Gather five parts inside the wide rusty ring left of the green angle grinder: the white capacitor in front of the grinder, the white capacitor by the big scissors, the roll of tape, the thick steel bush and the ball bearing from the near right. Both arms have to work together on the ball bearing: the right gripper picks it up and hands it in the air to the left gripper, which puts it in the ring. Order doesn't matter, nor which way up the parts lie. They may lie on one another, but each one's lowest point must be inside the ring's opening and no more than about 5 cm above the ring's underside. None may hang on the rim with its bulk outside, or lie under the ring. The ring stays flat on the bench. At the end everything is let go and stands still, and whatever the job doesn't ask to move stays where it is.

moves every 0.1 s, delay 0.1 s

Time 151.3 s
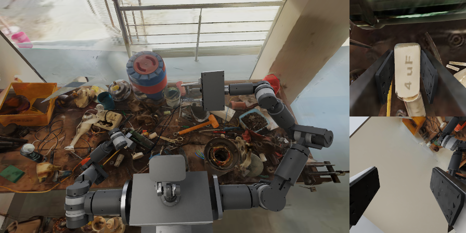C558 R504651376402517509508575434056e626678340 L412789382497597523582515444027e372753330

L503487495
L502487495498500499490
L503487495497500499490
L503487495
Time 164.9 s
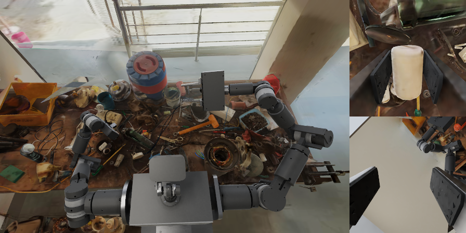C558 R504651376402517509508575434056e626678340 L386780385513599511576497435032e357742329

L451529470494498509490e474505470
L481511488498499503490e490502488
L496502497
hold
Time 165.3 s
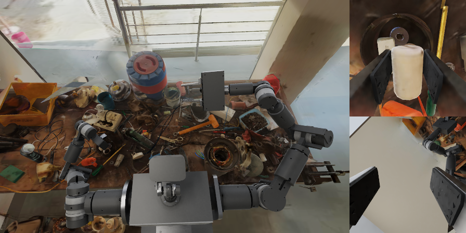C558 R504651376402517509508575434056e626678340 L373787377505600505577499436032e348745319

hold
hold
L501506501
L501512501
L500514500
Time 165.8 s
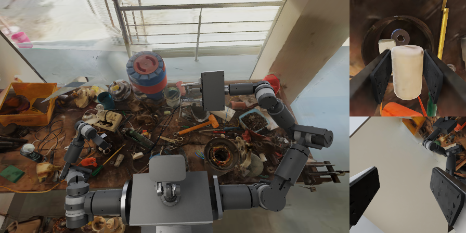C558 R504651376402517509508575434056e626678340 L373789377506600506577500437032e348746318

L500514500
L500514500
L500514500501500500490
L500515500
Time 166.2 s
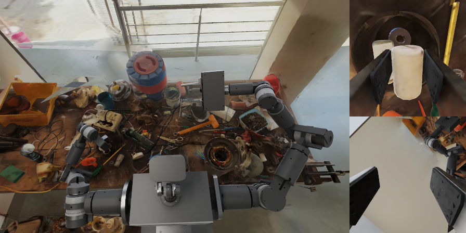C558 R504651376402517509508575434056e626678340 L373795377505600506577500437032e348748316

L500509500
L500505500
L500500500
L500500500
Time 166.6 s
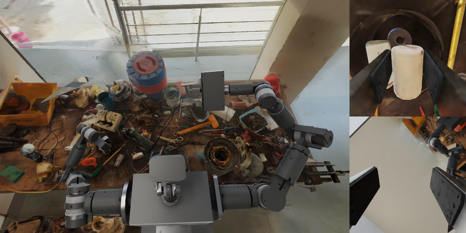C558 R504651376402517509508575434056e626678340 L373796377506600507577500436032e348749315

L501505501
L500503500
hold
hold
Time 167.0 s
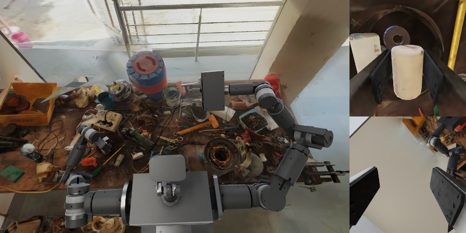C558 R504651376402517509508575434056e626678340 L373798377505600507577500437032e349749314

hold
L501501500
L503503500
L502504499
L501504499
L501502500500500500514
L501500500500500500507
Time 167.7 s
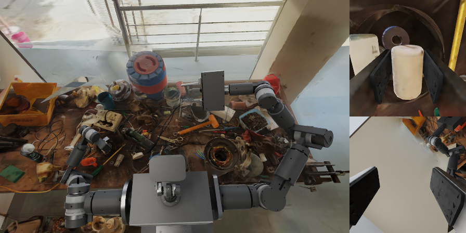C558 R504651376402517509508575434056e626678340 L374799377505600507577500437037e349750314

hold
hold
hold
hold
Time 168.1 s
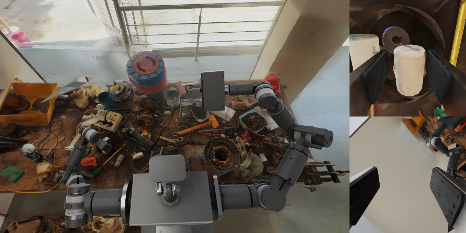C558 R504651376402517509508575434056e626678340 L374799377505600507577500437040e349750315

hold
L500494500
L500488500
L500488501
L500489500
L499488500
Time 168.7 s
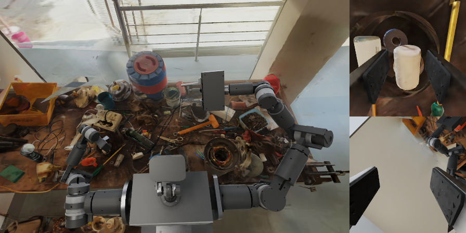C558 R504651376402517509508575434056e626678340 L375795377506600507577500436040e349749316

L499486500500500500531
L500486500500500500531
L500486500500500500510
L499486499
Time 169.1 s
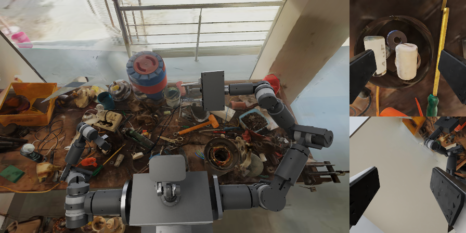C558 R504651376402517509508575434056e626678340 L375789377506600507577500436071e349746318

L499490500
L500491500
L500488500e504498506
L499486500e504498507
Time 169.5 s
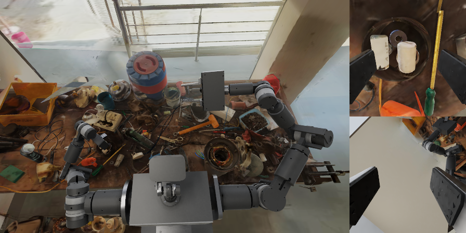C558 R504651376402517509508575434056e626678340 L374784376505600506577500437071e349744320

L499486499
L500491500
L500497500
hold
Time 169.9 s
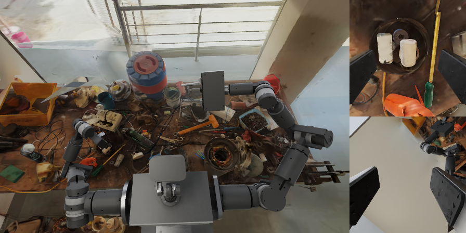C558 R504651376402517509508575434056e626678340 L374780377505600507577500437071e349743322

hold
hold
hold
hold
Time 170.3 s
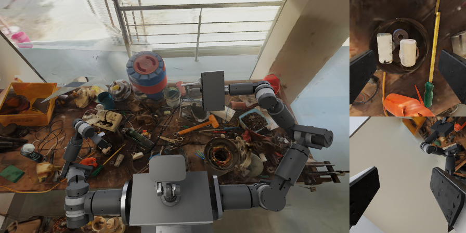C558 R504651376402517509508575434056e626678340 L374780377505600507577500437071e349743322

hold
hold
hold
hold
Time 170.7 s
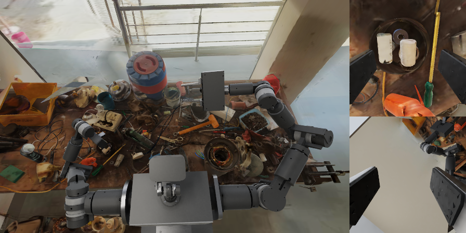C558 R504651376402517509508575434056e626678340 L374780377505600507577500437071e349743322

hold
hold
hold
hold
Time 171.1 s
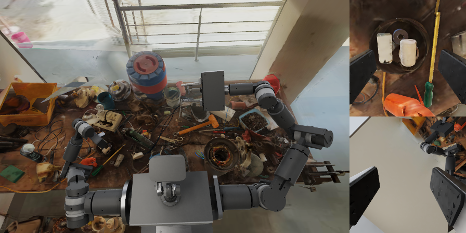C558 R504651376402517509508575434056e626678340 L374780377505600507577500437071e349743322

done
